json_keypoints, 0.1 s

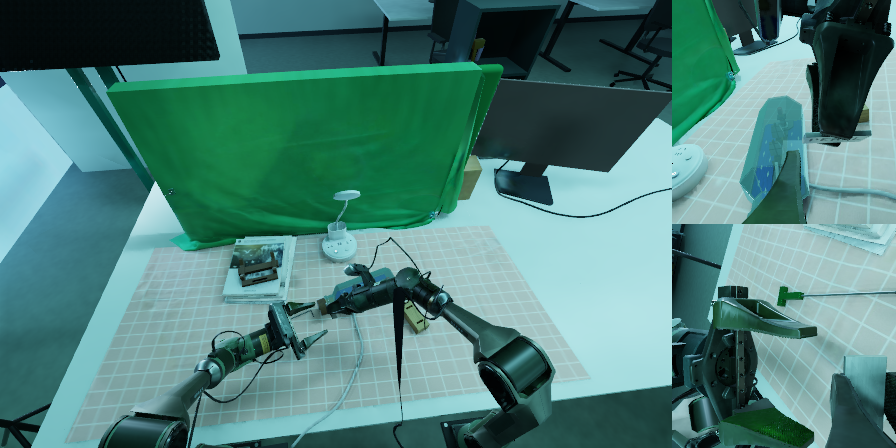R 299 22 189, 5 83 -56, 38 -53 -76, 22. L 272 71 193, 40 -90 -17, -91 -37 -18, 70. Camera -42 31 916, 66 -4 -75, -8 -100 -2
{"right": {"points": [292.0, -77.9, 255.1, 290.6, 33.0, 204.6, 306.6, 10.5, 172.5]}, "left": {"points": [223.8, 179.2, 213.5, 230.6, 54.5, 184.2, 312.9, 87.8, 200.9]}}

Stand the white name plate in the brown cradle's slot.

{"right": {"points": [292.0, -77.9, 255.1, 291.5, 31.8, 202.8, 305.7, 11.7, 174.2]}, "left": {"points": [231.5, 165.4, 211.7, 243.4, 42.0, 182.8, 319.9, 74.8, 198.8]}}
